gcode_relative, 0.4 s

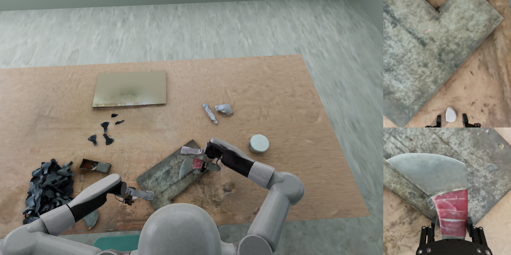R 439 -125 57, 5 14 -99, 95 -32 1, 57. L 290 277 31, -1 -6 -100, -98 22 0, 41. Camera 80 -37 1216, 46 -3 -89, -7 -100 0

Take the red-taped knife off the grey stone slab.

T1 G91 G1 X-12.0 Y-34.7 Z-0.8 A0.0 B0.0 C-9.3 S16.0
T2 G91 G1 X0.0 Y0.0 Z0.0 A0.0 B0.0 C0.0 S42.5
